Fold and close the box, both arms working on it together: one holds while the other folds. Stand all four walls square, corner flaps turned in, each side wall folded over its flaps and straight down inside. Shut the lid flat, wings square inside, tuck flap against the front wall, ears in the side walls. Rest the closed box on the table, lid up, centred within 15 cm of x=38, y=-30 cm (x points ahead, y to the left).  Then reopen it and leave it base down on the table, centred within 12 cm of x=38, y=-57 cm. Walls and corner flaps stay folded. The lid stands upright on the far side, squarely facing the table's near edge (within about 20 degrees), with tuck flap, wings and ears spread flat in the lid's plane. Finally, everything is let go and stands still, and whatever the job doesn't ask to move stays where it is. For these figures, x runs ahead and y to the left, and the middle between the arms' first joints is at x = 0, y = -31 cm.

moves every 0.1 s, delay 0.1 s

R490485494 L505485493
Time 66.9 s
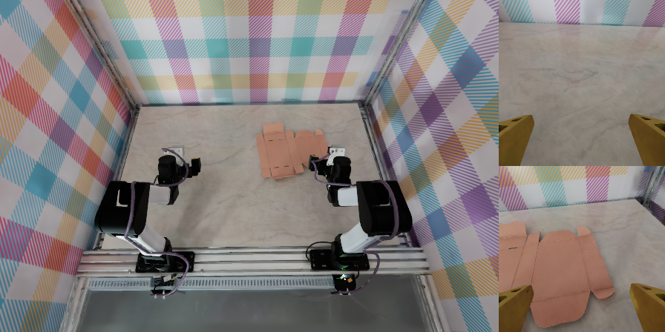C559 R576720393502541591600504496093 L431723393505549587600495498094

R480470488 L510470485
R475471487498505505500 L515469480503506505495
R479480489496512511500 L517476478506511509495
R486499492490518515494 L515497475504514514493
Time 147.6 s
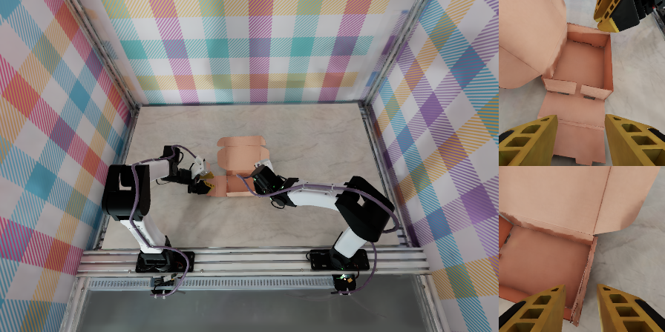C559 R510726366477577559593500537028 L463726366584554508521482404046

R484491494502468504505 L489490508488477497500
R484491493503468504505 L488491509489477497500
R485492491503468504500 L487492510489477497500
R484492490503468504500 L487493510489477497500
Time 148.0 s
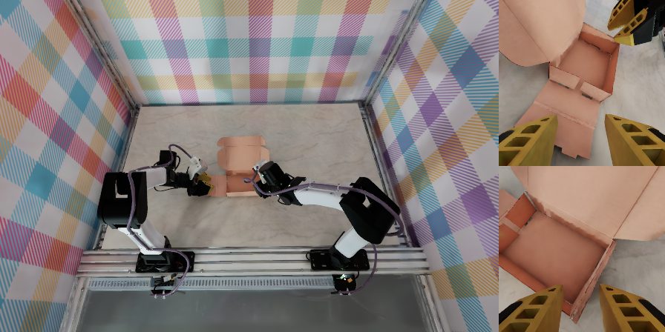C559 R509726365461577551580500561032 L461726365583553516539466414046

R484491489502467504500 L487492511489477497500
R484492489502467504500 L487492511489476497500
R485492489502467504500 L486492511489476497500
R485493488502467504500 L486492511489476497500
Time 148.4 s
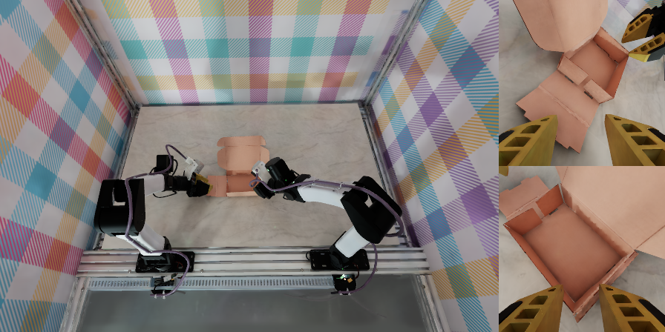C559 R507726363447576537557500582033 L459726364580554526555451432046

R485494488501467503500 L485492511489476497500
R485496488500467502500 L485492511489476497500
R485499487499466502500 L485492511490476498504
R488501484497466501500 L485493512490476498500
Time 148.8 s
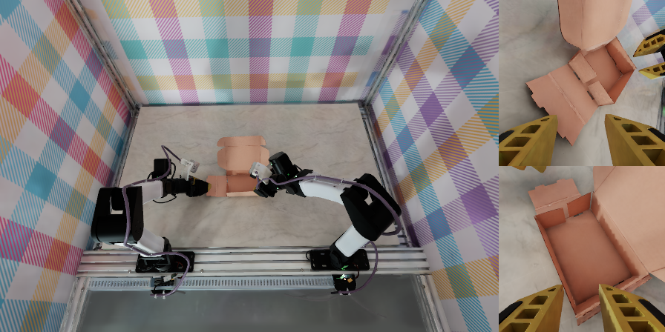C559 R504724362437574523532498595033 L457726364576556533565439454047

R489502483497467501505 L485493511490476498500
R490501482496467501505 L485493511489476498500
R491506483496475501500 L485493510490477498500
R492510485495483501500 L486493510492479499500
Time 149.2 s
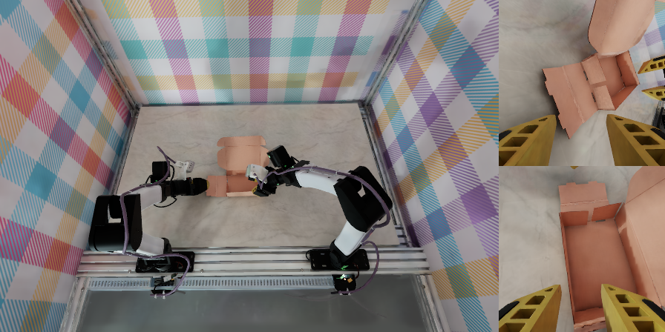C559 R501725361434575506505496600037 L454726364570559539570432477049

R494513486494490501500 L488494509494482499500
R494509489494494502500 L490494509497487500500
R494507491495496502500 L491494509499489501500
R493507493495497502500 L491493509499489501500
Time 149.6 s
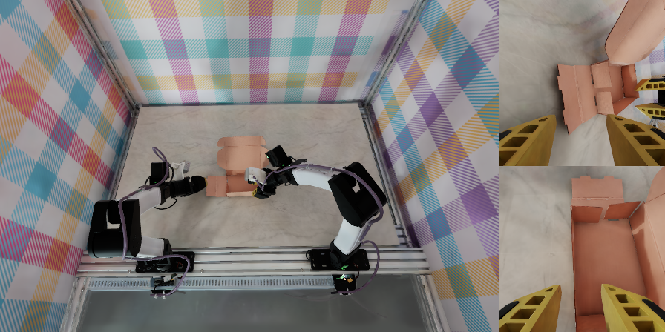C559 R501728359434575502499497600037 L452726364566562542570429494049

R493510493496497502500 L491493508499489501500
R492512493496497503500 L491493508499489501500
R491510493496497503500 L491493507499490501500
R493508492496497502500 L493494506500492502500
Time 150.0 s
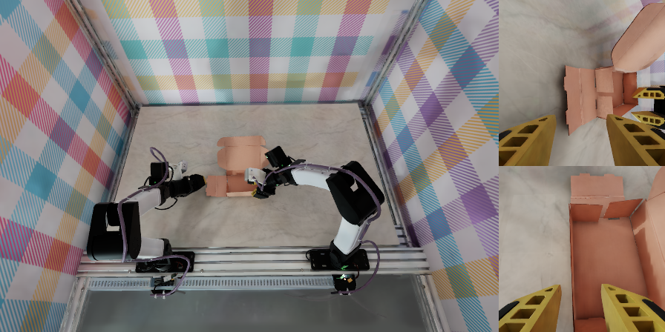C559 R501729360434575502499497600037 L451726365564563544570428502049

R494507490495497502500 L494494505502495502500
R495506490495497502500 L495495505502496502500
R495506490495497502500 L496495504503498502500
R495506490495497502500 L496494505503498503500
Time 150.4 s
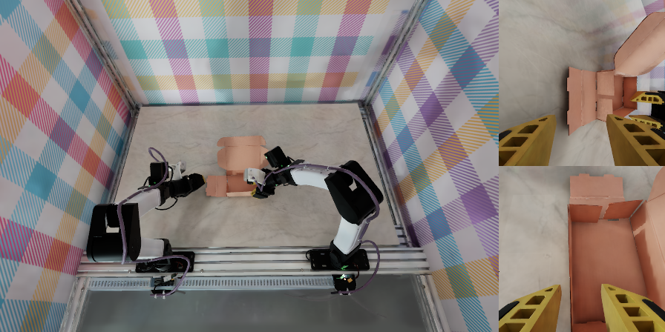C559 R500730360434575502499497600037 L450726365562564546569428507049

R496505491495498502500 L496495504503498502500
R497503493497499501500 L497496503502499502500
R499501496 L498498502
hold
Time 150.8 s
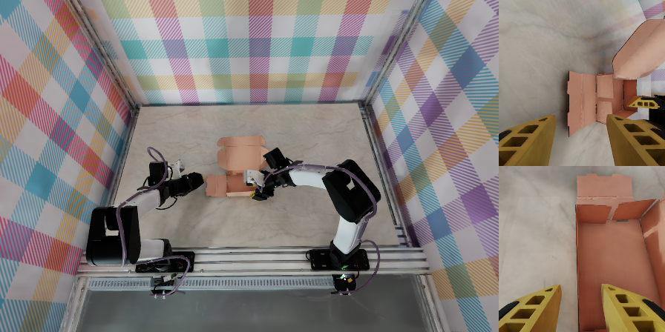C559 R499731357433574498496500600037 L450725366560564548571429506049

hold
hold
L500498502
L500498502
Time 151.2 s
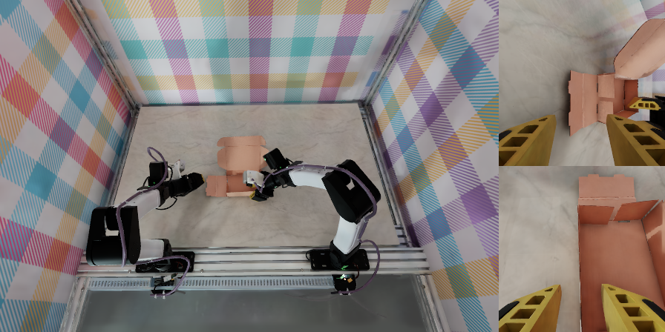C559 R499731357433574497497501600037 L450725366560564548571430507049

L500498502
L500498502
L501498502
L501498502
L500498502
L500498502
L500498502
L500498502
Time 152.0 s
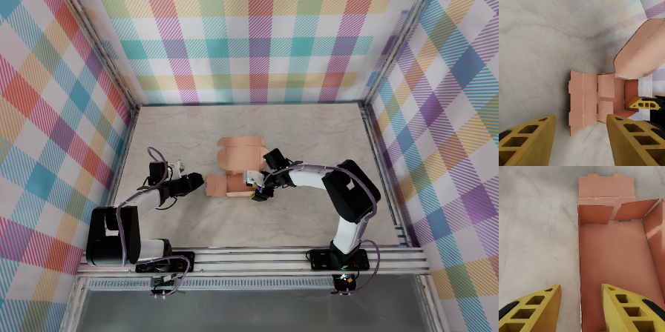C559 R499731357433574497497501600037 L450725366560564548571430506049

hold
hold
hold
hold
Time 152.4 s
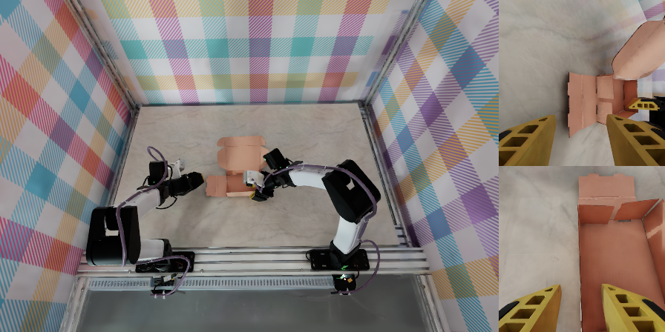C559 R499731357433574497497501600037 L450724367560564548571430506049

R500501500500499500485
R501502499500499500485
R501503499500499500479
R501504498500498500487
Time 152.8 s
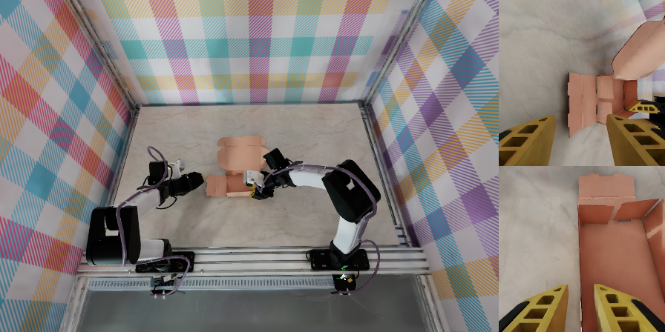C559 R499731357433574497497501600017 L450724367560564548571430506049

R500504498500498500492 L501502500
R500503499 L502504499
R500503499 L503506499
R500502499 L503507500
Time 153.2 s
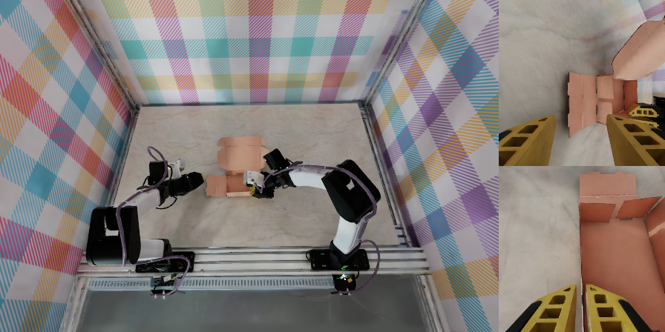C559 R499732357433574497497501600007 L450724367560564548571430506049

R500502499500499500494 L504509500
R500502499500499500494 L503511499
R501501499500499503500 L504514498
R501500499500499506500 L504516497
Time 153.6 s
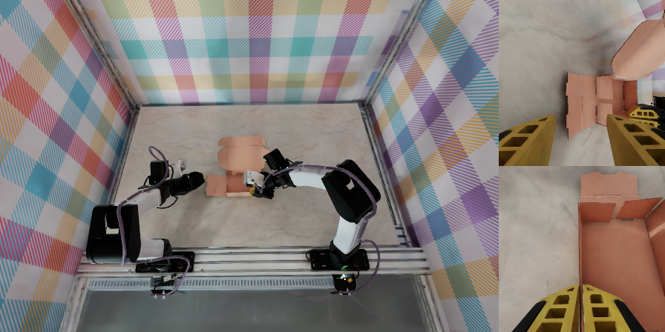C559 R499732357433574497497501600001 L450725367560563548571430504049

R501499499499499507500 L504517496
R502498497499499508500 L503519495
R502498497499499508500 L502519495
R502498497499499507500 L502519495
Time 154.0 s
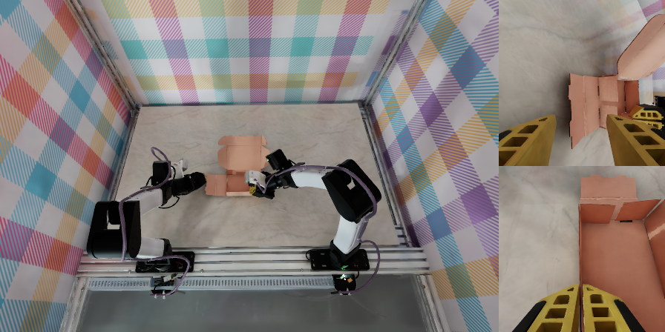C559 R499731357428569496496501600001 L452727368561563548571430503049

R502499497500500504500 L501515495
R502500498 L501512495
R502501499 L500511495
R502502499 L500511494
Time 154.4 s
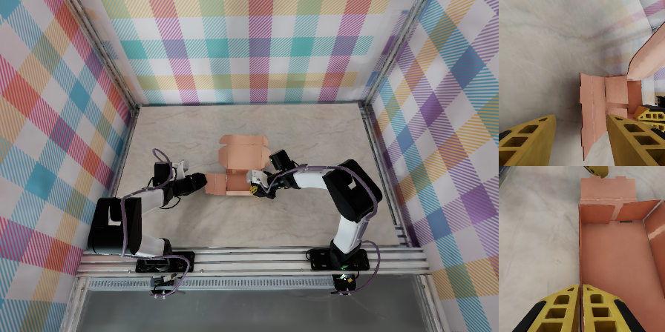C559 R499730357424565496495501600001 L452728368561563549571430503049

R503502499 L500512493497499500500
R503502499 L500512493497499500500
R503502498 L500510494497499500500
R503502499 L500506497
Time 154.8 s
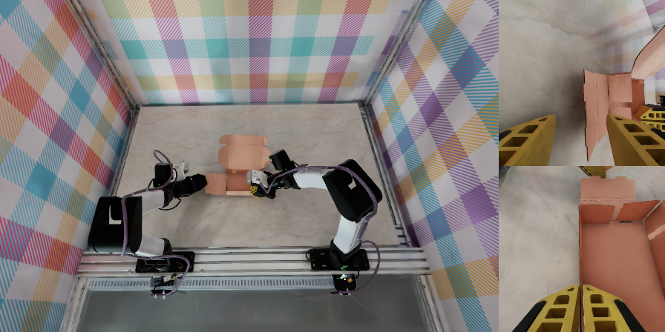C559 R499730357424564496495500600001 L452730367560564548571430504049

R503502499
R503502499
R503502499
R503502499
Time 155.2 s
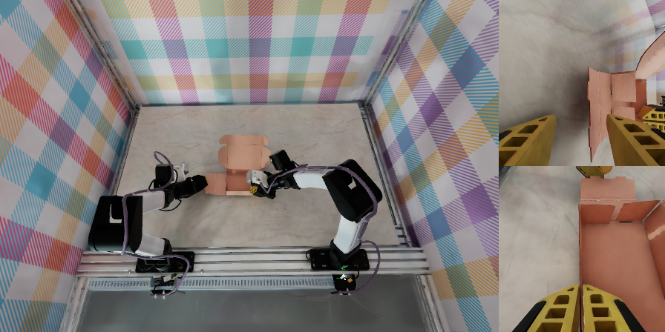C559 R499730357424564496495500600001 L452731367560564548571430505049

R503502498
R503502499 L505501499
R503502499 L510501499
R503502498 L517500500501499500506
R503502499 L520499502502498500507
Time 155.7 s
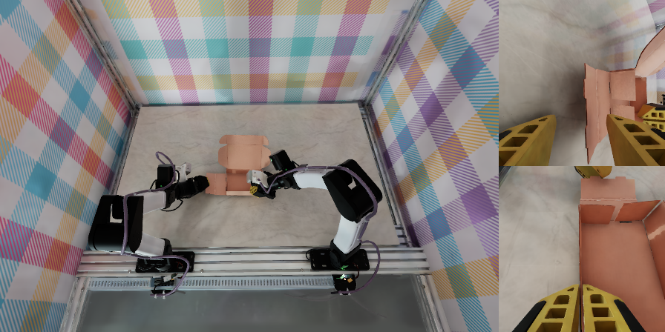C559 R499730357423564496495500600001 L455731366561564547571430504052

R503502499 L522497504502496500509
R503502499 L521495507503495500505
R503502499 L518494508504493500507
R503502498 L516494508504493500505
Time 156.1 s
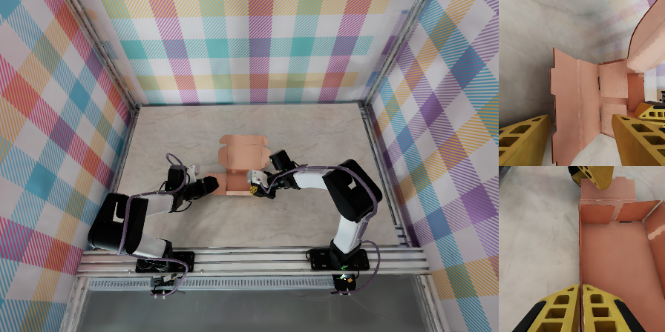C559 R499730357423564496495500600001 L464731365560564548572430503062

R503502498 L514494508504492500508
R503502499 L514494509505492500505
R503502499 L514494508505492500507
R503502499 L514494508505493500505
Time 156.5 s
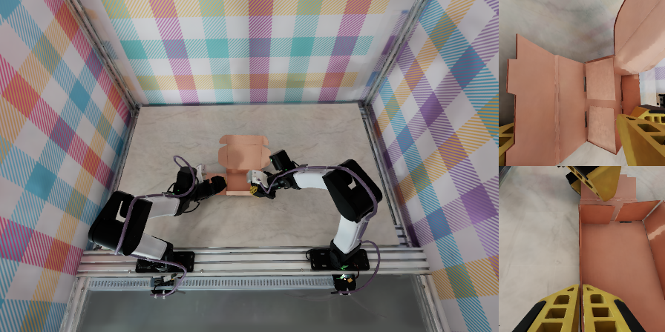C559 R499730357423564496495500600001 L469731365558563551572430503070

R503502499 L510493508505493501500
R503502499 L507494509505492502500
R503502499 L505493509506492504500
R503502499 L505493509506493504500
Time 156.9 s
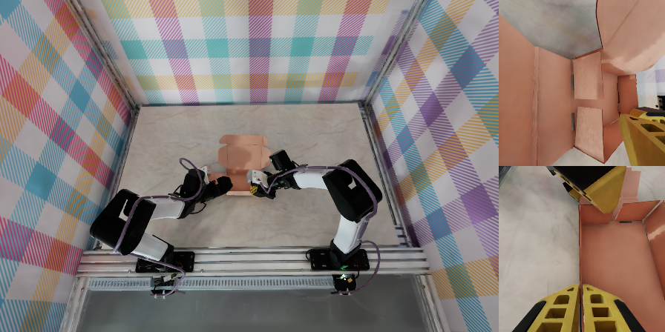C559 R499730357423564496495500600001 L474730365556563554573432504074

R502503499499501495500 L505494510506493510496
R501504499499501492500 L505494512506494516500
R500506499499501488500 L505494512506494520493
R499506500500501486500 L503495513505494523495
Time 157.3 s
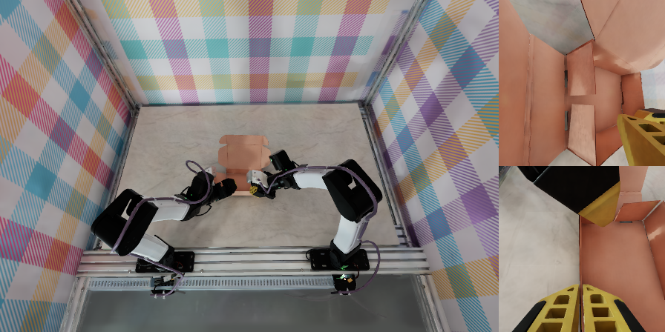C559 R499730357424565496495500600001 L477731364548565558579439503070

R499505500500501488500 L497498511504495519500
R501504500499501491500 L496499509503496520495
R501503501499501494500 L496498509503496522500
R501502502499501495500 L500496508502497524494
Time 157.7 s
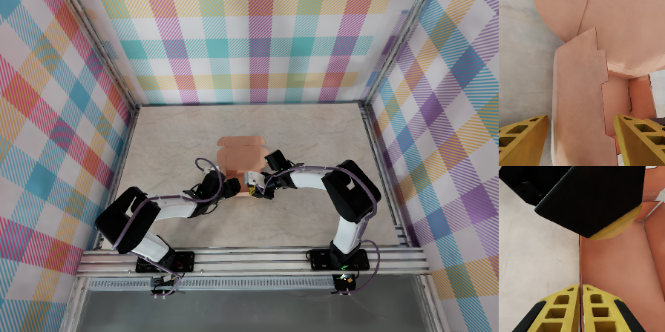C559 R498731357430571497495499600001 L479731366535571561588453504063

R501502502499500496500 L500495508503497525500
R501502502499500496500 L497495507502498519500
R501502501499500497500 L496494506502498513500
L495493506502499508500
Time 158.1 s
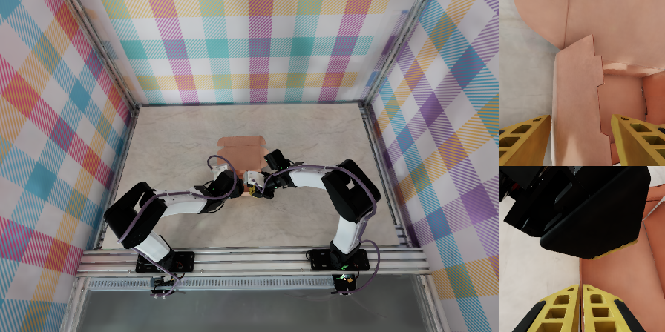C559 R499732357431572496495501600001 L481731366520576562596471505058

L496494506502499506500
L497494506502499505500
L498494506502499504500
L499494505502500503500
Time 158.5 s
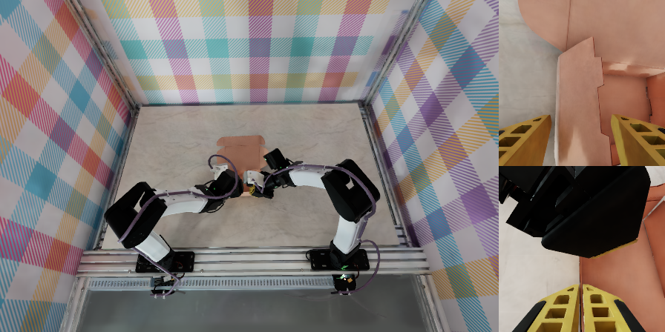C559 R498731357431573496495501600001 L480731367518576562596473505058

L499497503
hold
hold
hold
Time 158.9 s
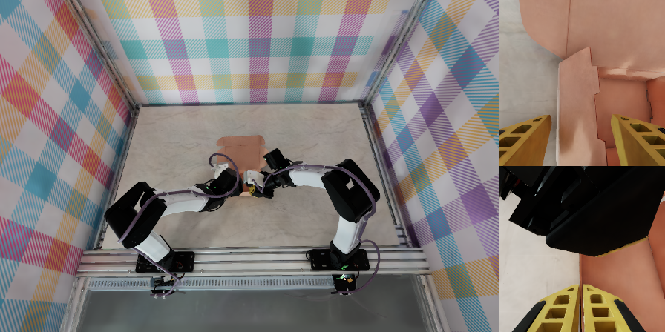C559 R498731357432573496495501600001 L479730368516576563597476504058

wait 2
L500491501501499492500
L500483501503498485500
L500475501505497477500
L499470501506497472500
L505477504505497472488
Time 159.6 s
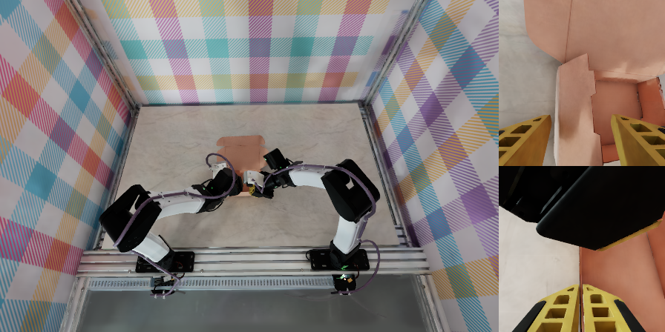C559 R498731357432573496495501600001 L479726368523571566594465505058

L514485507503499473488
L519496505502500479483
L518504503501500485488
L512508500500500490494
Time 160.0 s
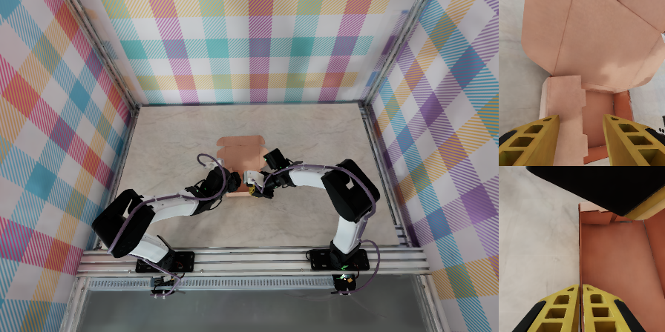C559 R498731357432573496495501600001 L482722370533565569587451505039

L508507497500500492500
L506503496500501493500
L505504495500501494500
L499502494499501503500
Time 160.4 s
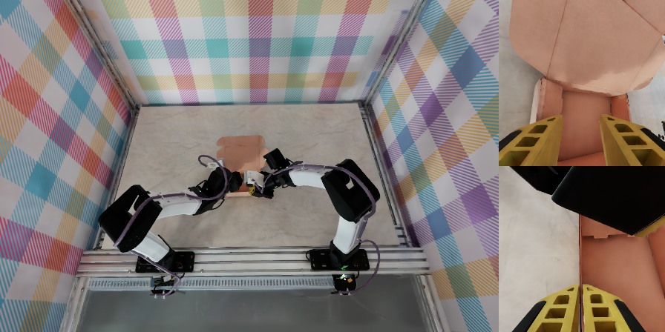C559 R498731357432573496495501600001 L483724371534563570585448506036

L494499494498501511500
L489498494497501518500
L487495497498501521500
L485495497499501522505
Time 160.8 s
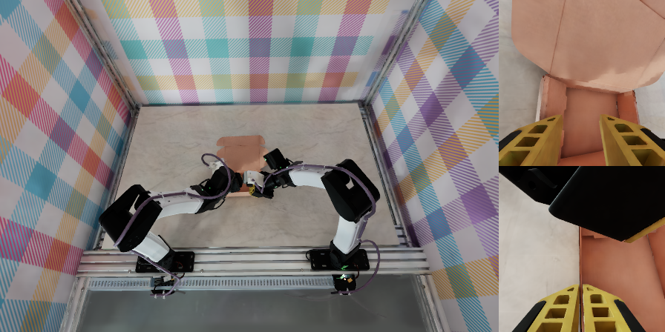C559 R498731357432573496495501600001 L483724371528568568590457506036

L482497496498500523505
L485498496499500517500
L485499497498500517500
L485501497498500518500
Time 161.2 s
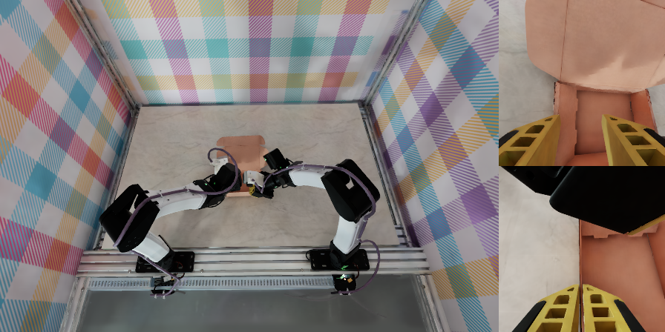C559 R498732357432573496495501600001 L480723371515573567597475506040

L488500497498500516500
L488501497498500517506
L485503496497500519506
L486503497498500517500
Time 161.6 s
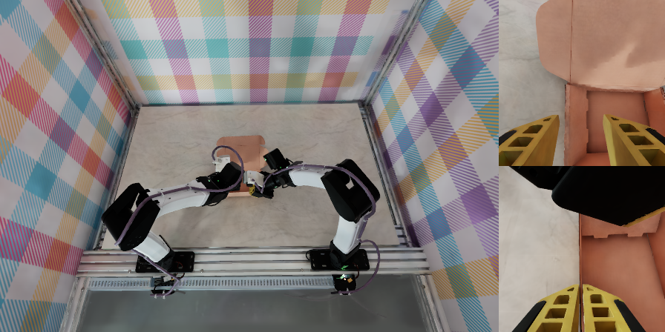C559 R498732357432573496495501600001 L478722371505575566599489505044

L489503497498500512500
L491503496499499507500
L494503497499499504500
L496502498
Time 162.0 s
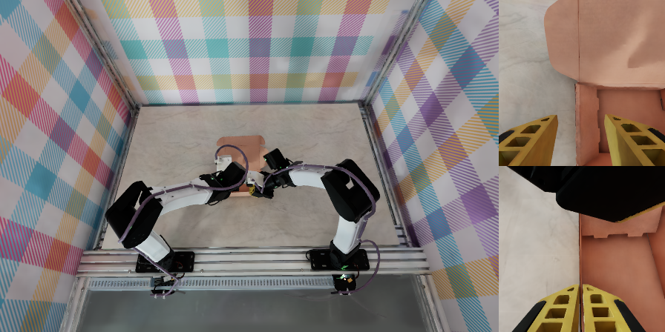C559 R498732357432573496495501600001 L475722370497576565600500505046

L497502498
L498501499
hold
hold
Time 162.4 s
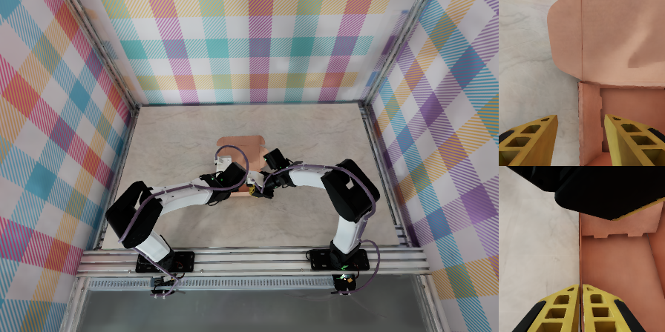C559 R498732357432573496495501600001 L475722370495576565600502505046

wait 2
L500508500
R500500500 L500515500
L500515500
L500517500
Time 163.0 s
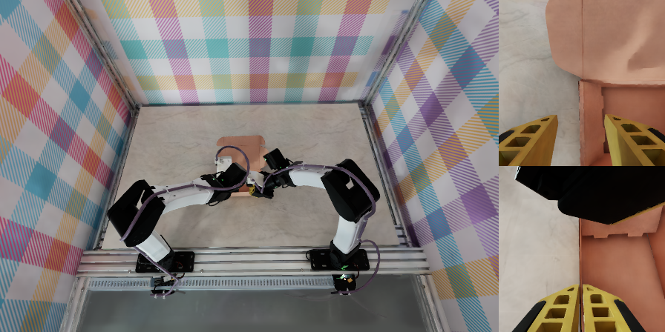C559 R498732357432573496495501600001 L475724370494576564600503506046

L499518499
R500500500 L498519499
R500500500500500501500 L498518499
R500499500 L498515499501500499495
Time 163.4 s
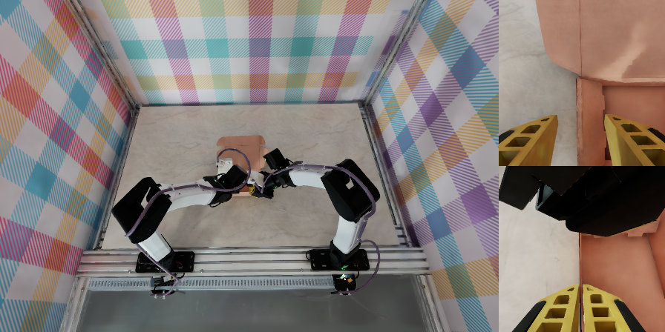C559 R498732357432573496495501600001 L475729370494576564600503506046

L498514499501500498495
L497514498
L497512498
L496510498501500499490
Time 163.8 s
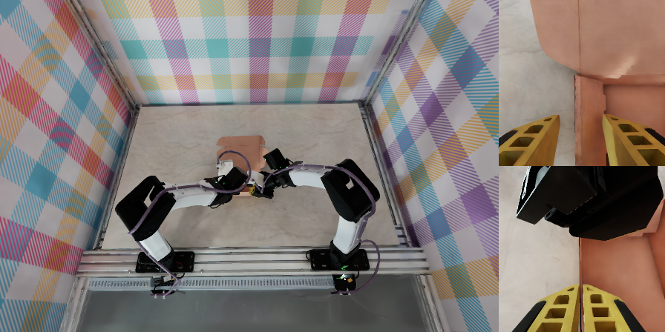C559 R498732357432573496495501600001 L475731370495576565600502506041

L496509498501500499490
L495509498500500498482
L495508498500499497487
L495507498500499496484
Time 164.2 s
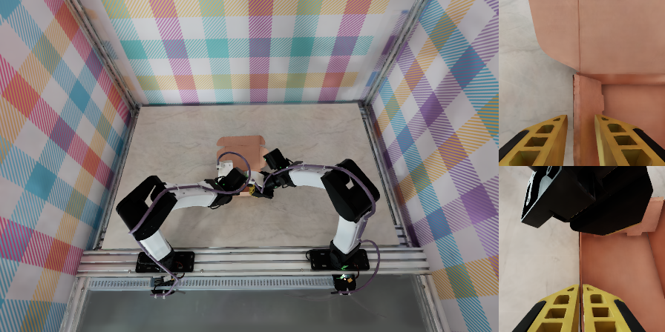C559 R498732357432573496495501600001 L475732371495576565600501506019

L496507497500500494490
L496507497500500495493
L498505498500500494500
L499502499500500494500
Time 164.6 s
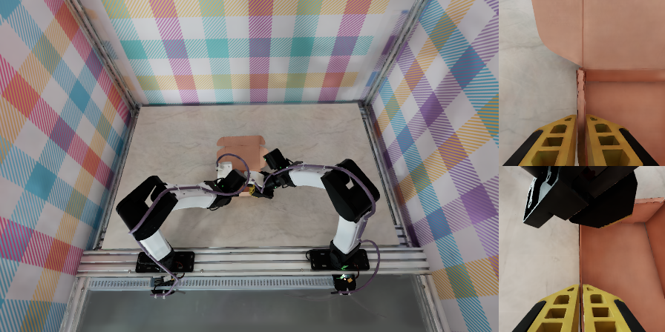C559 R498732357432573496495501600001 L474733370496576565600501506008

L500502499500500494500
L499502499500500494493
L500502499499500495493
L501502499499500495495
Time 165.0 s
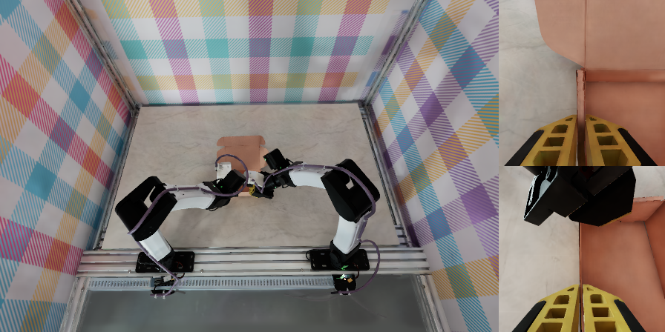C559 R498732357432573496495501600001 L474733370497575566600500505006

L501502499499500496495
L501502499499499496495
L501502499499499496495
L501502499499499496495
L501502499499499496495
L501502499499499496495
L501502499499499496495
L501502499499499496514
L501502499499499496500
L501502499499499496500
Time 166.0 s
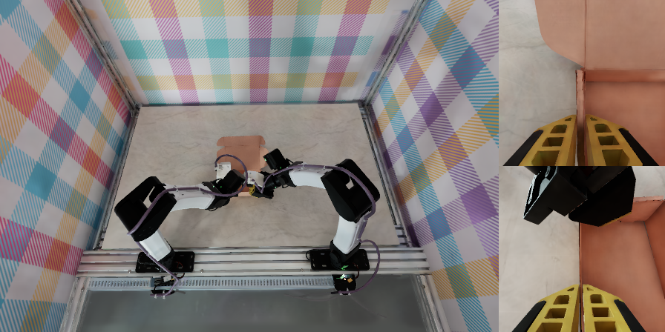C559 R498732357432573496495501600001 L474733370498575566600498505013

L499501500499499498491
L499499500500499499491
L499499500500500500495
hold
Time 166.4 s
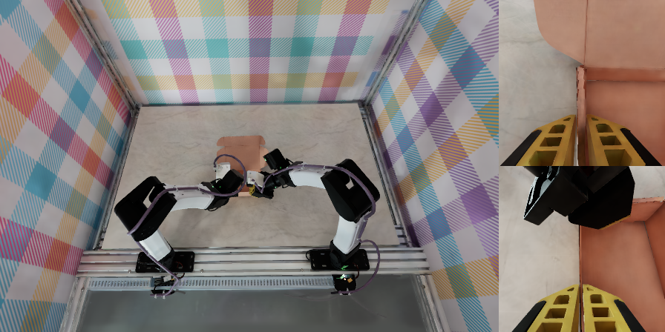C559 R498732357432573496495501600001 L475734370500576565600495506010

hold
hold
L499498500500500501508
L499498500500500501508
L499498500500500501505
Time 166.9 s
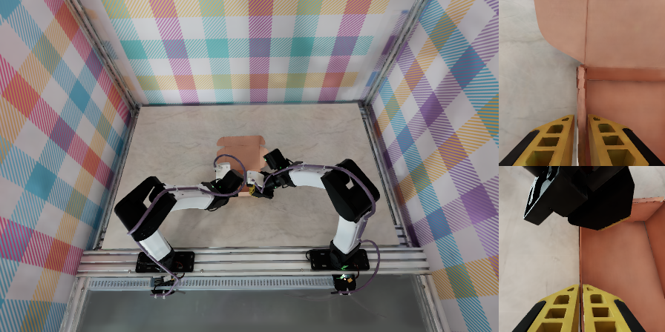C559 R498732357432573496495501600001 L475734370500576565600495506015

hold
hold
hold
L499499500500500501509
L499499500500500501509
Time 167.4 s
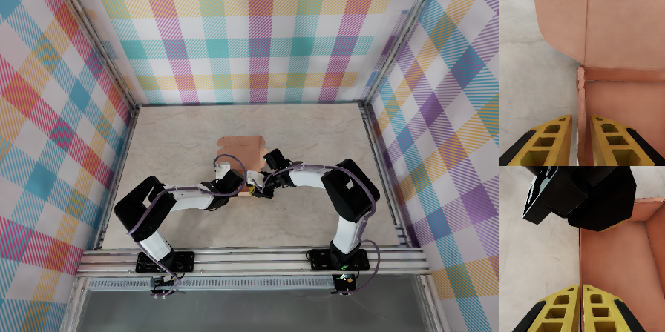C559 R498732357432573496495501600001 L474734370500576565600495506021

L500499501500500501505
hold
hold
L501498502
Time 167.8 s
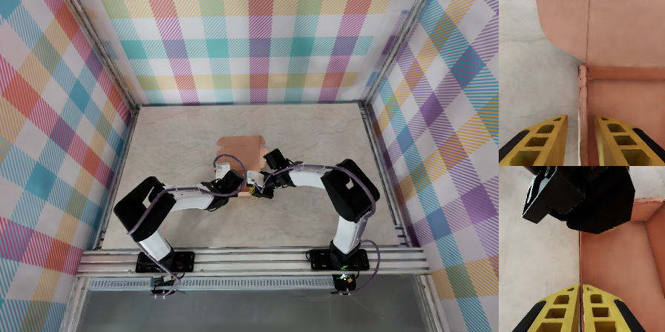C559 R498732357432573496495501600001 L474734369499576564600496506026

L499489506502500497507
L498481510503500495507
L497473513504501493510
L498472513504502492507
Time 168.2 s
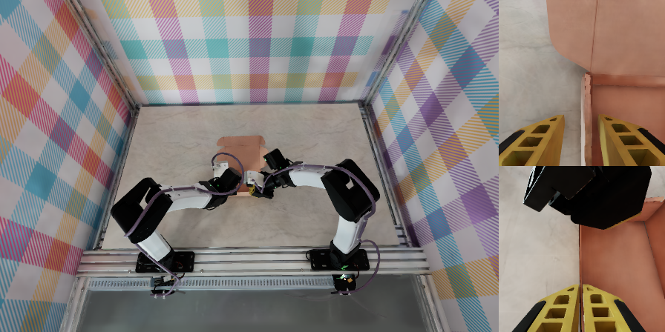C559 R498732357432573496495501600001 L472729372500574567599493508035

L499480513502510489500
L498487513501516486500
L498492514501522483500
L502495511502527481500
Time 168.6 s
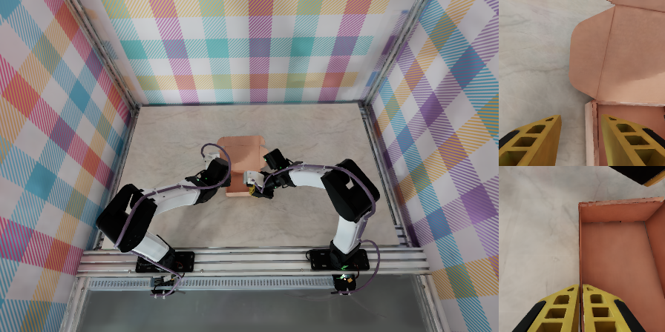C559 R498732357432573496495501600001 L468723377509572568598483505039

L508493511503530480500
L512489512505532478500
L514485512506532477500
L514486510506533477500
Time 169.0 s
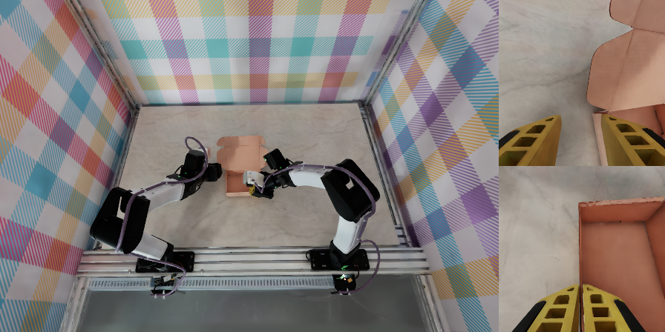C559 R498732357432573496495501600001 L462721383536568564592464486039

L514489509506533477500
L514489510506534477500
L524488512507529480500
L532489513509524483500
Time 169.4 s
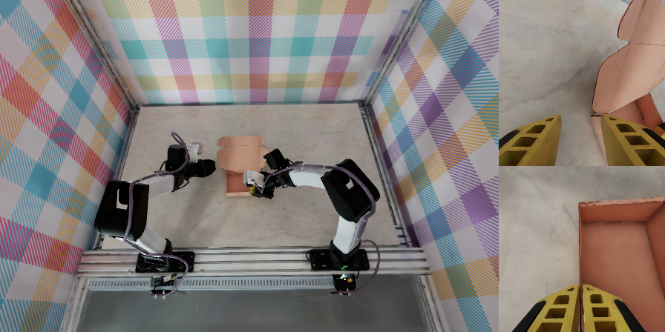C559 R498732357432573496495501600001 L459722387560559554580448469039

L537496510508520486500
L536502510507517487500
L530499508506513490500
L525492504506506497494
